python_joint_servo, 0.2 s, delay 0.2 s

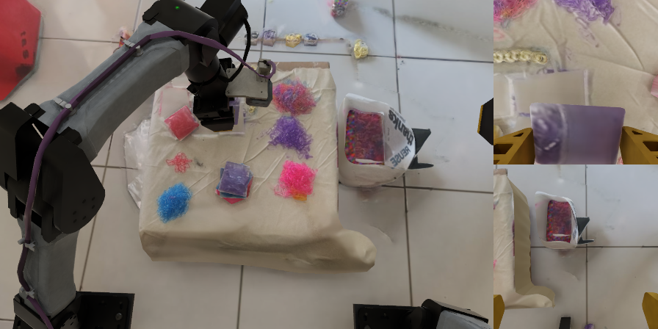R joints -13 78 97 -82 -5 -11, 278 -359 292, 45 -1 -89, -2 -100 0, 93. L joints -31 129 117 -72 11 57, 382 46 88, -1 -22 -98, -100 -3 2, 52. Camera 70 -11 716, 31 2 -95, 4 -100 -1
right.servo_j([-0.231, 1.358, 1.685, -1.436, -0.094, -0.189])
right.gripper.move(0.093)
left.servo_j([-0.541, 2.255, 2.037, -1.249, 0.195, 0.989])
left.gripper.move(0.052)

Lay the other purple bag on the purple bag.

left.servo_j([-0.605, 1.956, 1.781, -1.274, 0.208, 0.998])
left.gripper.move(0.049)
